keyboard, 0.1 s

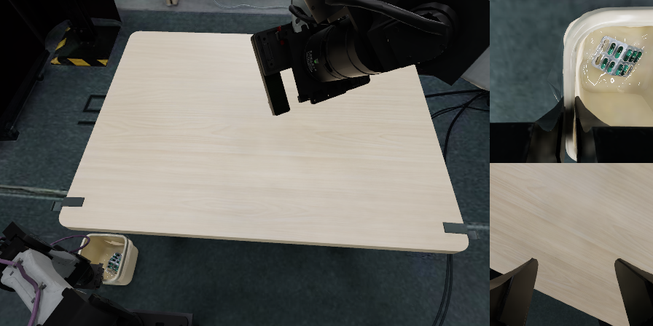R 75 334 314, -26 73 63, 92 0 39, 87. L -515 1050 138, -33 94 -1, 6 3 100, 8. Camera 561, -2 87 49, 100 2 0

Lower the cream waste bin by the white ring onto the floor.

L> x8
